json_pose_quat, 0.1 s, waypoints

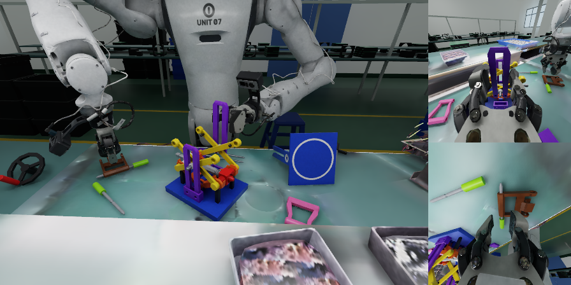R 341 -283 62, -5 -3 -100, -83 -56 5, 34. L 358 41 189, 79 -60 16, -60 -80 -2, 40. Camera 844 18 394, -87 0 -49, 0 100 0
{"right": {"position": [0.341, -0.283, 0.062], "rotation": [0.024, 0.883, -0.468, -0.013], "gripper": 0.034}, "left": {"position": [0.358, 0.041, 0.189], "rotation": [0.236, 0.613, -0.212, 0.723], "gripper": 0.040}}

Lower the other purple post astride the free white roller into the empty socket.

{"right": {"rotation": [0.025, 0.883, -0.468, -0.013], "gripper": 0.033}, "left": {"position": [0.359, 0.041, 0.176], "rotation": [0.245, 0.615, -0.206, 0.721], "gripper": 0.000}}
